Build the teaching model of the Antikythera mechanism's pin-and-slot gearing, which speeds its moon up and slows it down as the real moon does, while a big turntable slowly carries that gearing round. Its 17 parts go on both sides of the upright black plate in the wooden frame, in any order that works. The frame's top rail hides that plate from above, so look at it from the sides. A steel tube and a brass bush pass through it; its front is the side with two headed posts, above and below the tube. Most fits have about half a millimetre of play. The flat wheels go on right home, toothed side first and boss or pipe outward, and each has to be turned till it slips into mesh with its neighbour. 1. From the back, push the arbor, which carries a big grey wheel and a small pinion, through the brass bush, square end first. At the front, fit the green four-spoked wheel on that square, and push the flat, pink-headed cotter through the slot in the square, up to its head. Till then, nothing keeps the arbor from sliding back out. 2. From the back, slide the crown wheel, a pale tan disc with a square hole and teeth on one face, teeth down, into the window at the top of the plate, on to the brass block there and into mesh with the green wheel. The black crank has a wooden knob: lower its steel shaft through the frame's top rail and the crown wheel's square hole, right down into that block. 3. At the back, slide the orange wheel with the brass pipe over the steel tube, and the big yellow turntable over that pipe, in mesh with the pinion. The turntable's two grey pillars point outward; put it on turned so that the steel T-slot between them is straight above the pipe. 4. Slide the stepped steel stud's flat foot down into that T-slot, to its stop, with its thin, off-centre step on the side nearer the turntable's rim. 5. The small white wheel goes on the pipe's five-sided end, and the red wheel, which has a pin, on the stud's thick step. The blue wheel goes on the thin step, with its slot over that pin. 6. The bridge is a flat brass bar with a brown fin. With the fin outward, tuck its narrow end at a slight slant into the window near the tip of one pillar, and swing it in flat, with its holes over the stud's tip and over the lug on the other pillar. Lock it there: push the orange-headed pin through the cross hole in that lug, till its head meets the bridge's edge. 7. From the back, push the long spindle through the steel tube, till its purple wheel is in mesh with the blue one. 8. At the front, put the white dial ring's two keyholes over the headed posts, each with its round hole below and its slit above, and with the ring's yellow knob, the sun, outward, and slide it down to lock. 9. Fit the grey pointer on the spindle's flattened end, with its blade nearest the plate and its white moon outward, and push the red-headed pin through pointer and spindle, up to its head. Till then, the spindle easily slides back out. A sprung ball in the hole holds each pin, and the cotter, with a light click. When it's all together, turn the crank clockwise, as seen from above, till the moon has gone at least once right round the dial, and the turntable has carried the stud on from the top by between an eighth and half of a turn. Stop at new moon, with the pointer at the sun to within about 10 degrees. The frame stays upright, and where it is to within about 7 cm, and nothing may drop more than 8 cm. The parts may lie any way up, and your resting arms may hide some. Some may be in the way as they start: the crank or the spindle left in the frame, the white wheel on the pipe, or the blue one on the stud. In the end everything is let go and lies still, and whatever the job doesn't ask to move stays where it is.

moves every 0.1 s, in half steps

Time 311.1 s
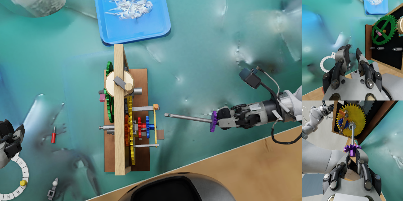C580 R545705273404518478505588548018e636643234 L425683268517576563597476503015e394599160

R471516484506474502490
R473518487504480501490e463542509
R481510493502486501490e473532501
R479500503
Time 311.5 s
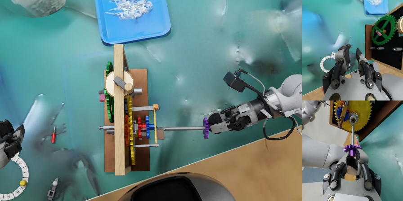C580 R540708270408518466499587550018e630649237 L425683268517576563597476503015e394599160

R481500503
R481498501
R483498502
R485496502e485520488
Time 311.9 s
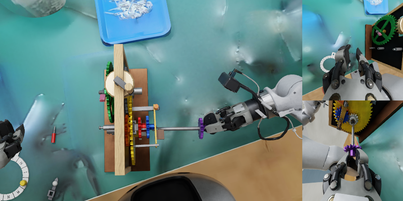C580 R537708270408518466499587550018e628651236 L425683268517576563597476503015e394599160

R485498502502498501490e483522485
R484498500
R488498499
R494498500
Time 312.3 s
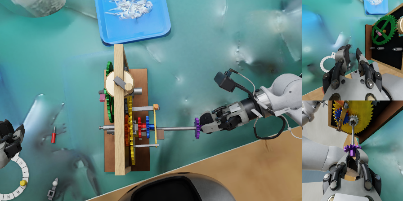C580 R535708270408518465498586550018e626654235 L425683268517576563597476503015e394599160

hold
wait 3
R500500500506500502490
R499500502512500501490
R498500499508500502490
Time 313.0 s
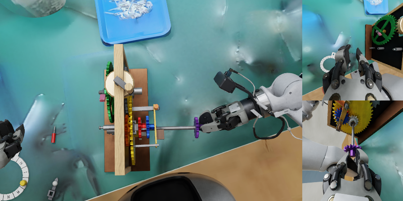C580 R535708270408520466498584554018e626654234 L425683268517576563597476503015e394599160

hold
R497500497
R494500498
R492500498e491514487
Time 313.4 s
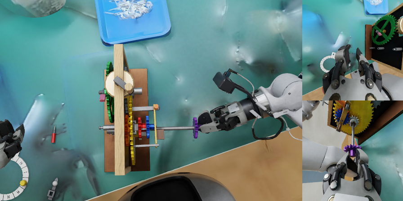C580 R534708270408519466498584555018e626654234 L425683268517576563597476503015e394599160

R490500499e488516484
R490500499
R490500499
R494500500
